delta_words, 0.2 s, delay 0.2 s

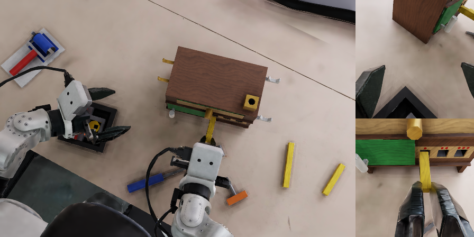R 56 776 105, 21 50 84, 97 0 -25, 10. L -119 780 170, 87 39 28, 40 -27 -87, 82. Camera 832, 0 98 19, 100 0 0

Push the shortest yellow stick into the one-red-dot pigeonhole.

R right 3 down 1 away 3 tipnear 4 tipleft 1 close 10 L tipaway 0
